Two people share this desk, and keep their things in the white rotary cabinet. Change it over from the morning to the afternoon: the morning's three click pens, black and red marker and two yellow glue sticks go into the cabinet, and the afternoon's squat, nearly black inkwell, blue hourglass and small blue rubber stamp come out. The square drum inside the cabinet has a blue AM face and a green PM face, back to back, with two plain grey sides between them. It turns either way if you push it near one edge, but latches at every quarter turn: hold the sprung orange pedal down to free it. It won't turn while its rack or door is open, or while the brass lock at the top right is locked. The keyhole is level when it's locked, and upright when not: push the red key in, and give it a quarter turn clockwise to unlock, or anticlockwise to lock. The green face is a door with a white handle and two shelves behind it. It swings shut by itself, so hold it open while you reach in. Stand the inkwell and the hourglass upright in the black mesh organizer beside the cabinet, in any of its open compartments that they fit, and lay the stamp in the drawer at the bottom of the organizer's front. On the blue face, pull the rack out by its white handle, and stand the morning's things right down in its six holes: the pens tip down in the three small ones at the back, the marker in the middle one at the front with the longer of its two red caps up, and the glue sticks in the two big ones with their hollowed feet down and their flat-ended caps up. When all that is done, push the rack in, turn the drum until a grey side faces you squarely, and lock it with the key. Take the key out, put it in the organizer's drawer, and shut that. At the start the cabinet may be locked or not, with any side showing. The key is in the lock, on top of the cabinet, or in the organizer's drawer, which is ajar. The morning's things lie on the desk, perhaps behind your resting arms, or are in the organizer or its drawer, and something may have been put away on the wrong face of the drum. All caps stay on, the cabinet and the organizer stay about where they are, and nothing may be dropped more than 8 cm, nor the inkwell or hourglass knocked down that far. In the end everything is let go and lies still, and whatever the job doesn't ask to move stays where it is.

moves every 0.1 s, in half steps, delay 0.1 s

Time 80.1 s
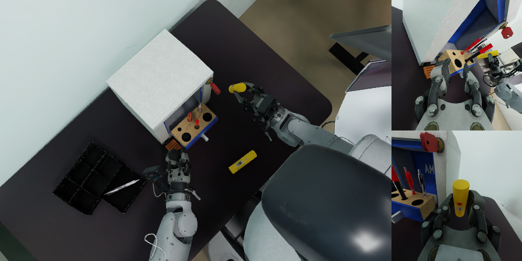C578 R530785347419480555558489581031e643770271 L481794295497515599574434512026e466746165

R487486457504488502500 L479506492496494487500
R483480444508486503500 L473506489495494480500
R476476431510482505500e506496492 L471508484492494477500
R486486459506488503500 L478504491495494489500
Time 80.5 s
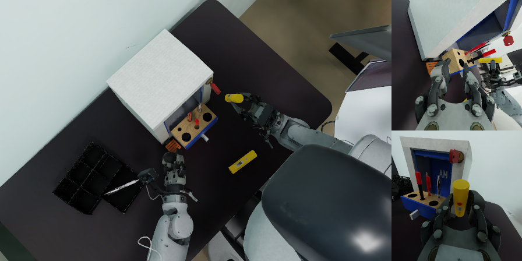C578 R526781335414475544548485586031e645768270 L477796293496520598562424518026e466745163

R487482460506490503500 L480502491496494487500
R483478444508486503500 L478504488495494480500
R479474432510482505500 L471506486492492480500
R487484460506488503500 L479502492495494489500
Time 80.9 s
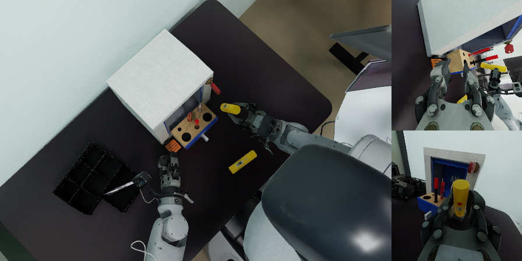C578 R523778326411472536541481589031e646768270 L474797291495524597553418523026e466743161

R475490468503490503500 L475504488492492483500
R460490464506488503500 L465512481488488473500
R443500480506492503500 L454512478484484471500e502488479
R436510508 L454512478482484473500e502488482
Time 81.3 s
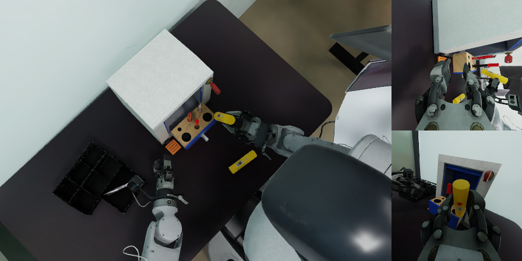C578 R517776317408469525533478592031e644769271 L467800287493534594535413534026e465741158

R459508514 L454510478481484474500
R484498507 L453512476479482475500
L454508478479482478500
L454508478478482480500
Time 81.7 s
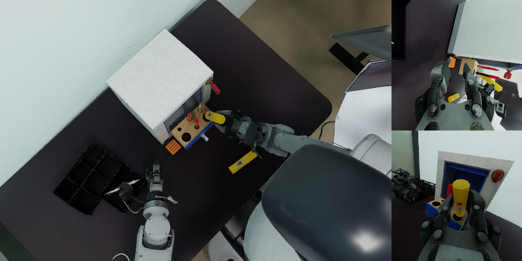C578 R510777318408468525533477592031e638772273 L460804282490548587515414549026e465738156

L452508479475480482500
L451506480475480485500
L452504482475482488500
L451506480473480489500
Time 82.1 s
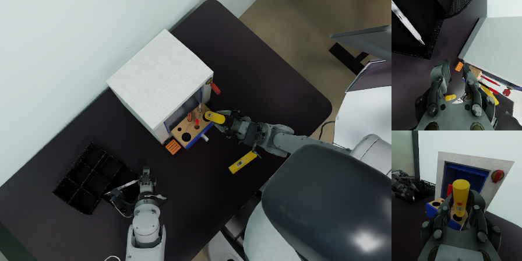C578 R510777318408468525533477592031e638772273 L452809277487565575495424565026e464736156

L450506482472480491500
L454506483471482492500
L452504485470482495500e495516535
L455504487469484496500e492516541
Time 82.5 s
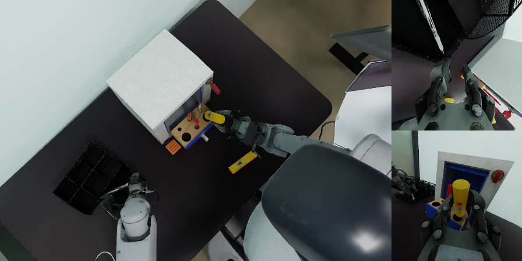C578 R510777318408468525533477592031e638772273 L442813270483584552478445581026e462737161

L458506488469484496500
L456504489469486499500
L473500498483492500500
L476498498484494501500
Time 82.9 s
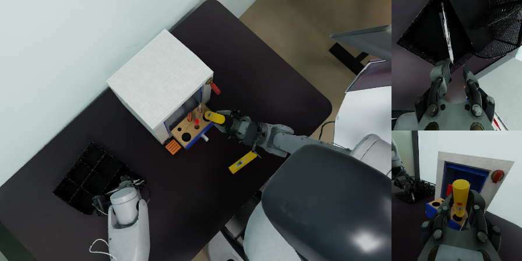C578 R510777318408468525533477592031e638772273 L434815266481593530469465588026e459738170

L478506488477492499500e463448546
L471502489477494502500
L477496497489498503500
L484498498490498501500
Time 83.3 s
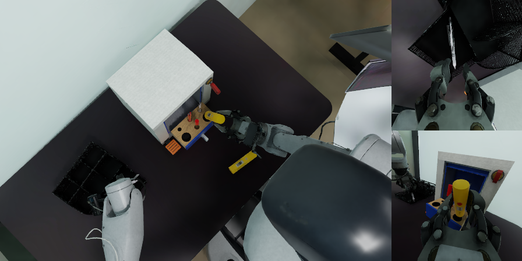C578 R510777318408468525533477592031e638772273 L431817264480597517464477591026e454731178

L487502493489496500500e486470529
L485500495487496501500
L482498495489496503500
L486500497490496501500
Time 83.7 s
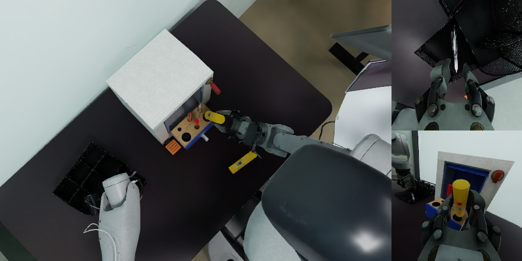C578 R510777318408468525533477592031e638772273 L428818262480598508462485591026e452727184

L486500494489496500500e489468535
L490498498492498500500e491468528
L491494503
L497496503
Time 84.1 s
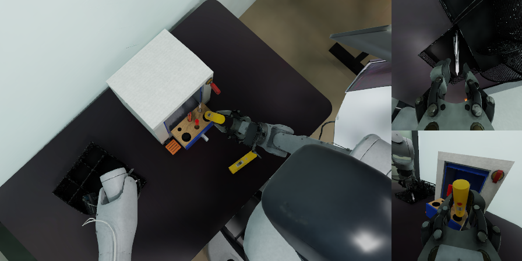C578 R510777318409468525533477592031e638772273 L426818261480598501460491591026e451723189

hold
L500496503
L500496503
L500496503
L500496503
L500496503
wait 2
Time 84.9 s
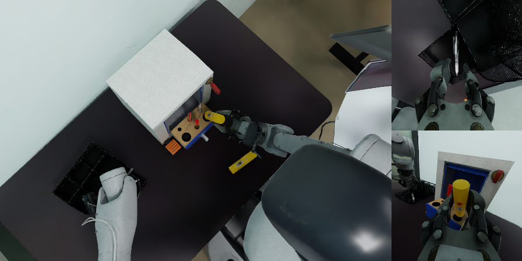C578 R510777318409468525533477592031e638773273 L426818261480598501460491591026e451722189

hold
R497516500 L497524500
R496530498 L493548501503498500500
R497530500 L496554496
R500520500 L497546494e502500526
R501510501497500497500 L499536499e501492530
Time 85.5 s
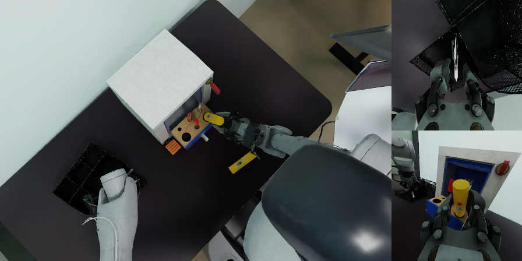C578 R510781318408468524532477592031e636773273 L425825262480598503459489590026e451725191

R500506500494500494500 L493528498
R493502507483500485500 L496516498
R488502514475500477500 L499508499
R488496517475498474500 L500504497e497484514
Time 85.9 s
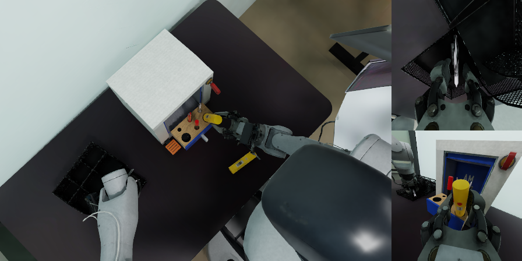C578 R509783319407475527532481593031e637773272 L425830262480598502459489591026e452724195

R487496518475498474500 Le497480517
R485498519475500474500
R485502519475500474500 L501502499
R490502515482500481500
